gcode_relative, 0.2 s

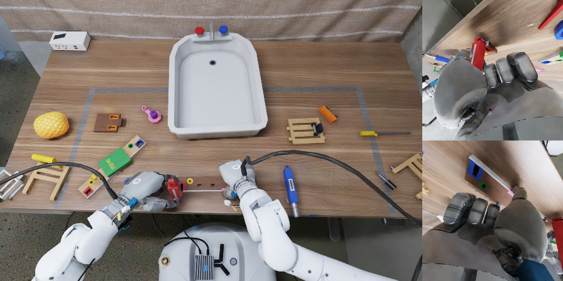R 428 -29 13, 2 0 -100, -100 3 -2, 45, tips -53 -135 235, -51 -192 235, -20 -142 134, 1 -143 131, 21 -149 123. L 385 113 54, -1 -50 -86, 100 -1 -1, 17, tips -62 152 217, -63 179 218, -32 149 122, -11 151 120, 9 156 112. Camera 158 9 845, 46 1 -89, -1 -100 -1

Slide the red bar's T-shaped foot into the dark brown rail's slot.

T1 G91 G1 X0.0 Y0.0 Z0.0 A0.0 B0.0 C0.0 S0.0
T2 G91 G1 X-0.1 Y-3.1 Z-3.6 A0.0 B0.0 C0.0 S0.0
